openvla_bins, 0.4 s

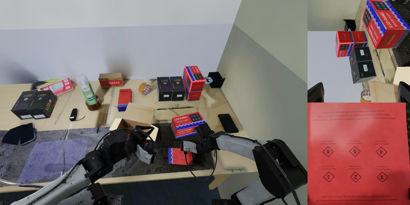R 199 300 806, -44 60 67, 6 -73 68, 88. L -17 145 635, 71 -25 66, -17 85 50, 74. Camera 810, -1 -68 -73

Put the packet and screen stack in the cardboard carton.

117 95 108 139 120 137 194 128 128 128 128 128 128 194
